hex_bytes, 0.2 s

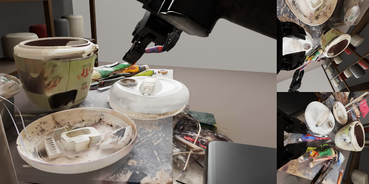R 95 218 1089, -54 72 -43, -52 11 84, 29. L -19 138 693, -43 56 71, 29 -66 70, 44. Camera 355, 0 35 94, 100 0 0

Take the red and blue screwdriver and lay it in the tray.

9625E88E280D8D0958DA3800800800800800800727
